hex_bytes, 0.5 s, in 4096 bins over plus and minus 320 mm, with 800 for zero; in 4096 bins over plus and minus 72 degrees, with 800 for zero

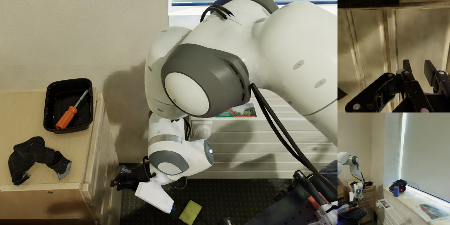R -166 872 456, -80 60 3, -60 -80 4, 26. Camera 741, 0 75 66, 100 0 0

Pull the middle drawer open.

8976839777B08157F7B4F
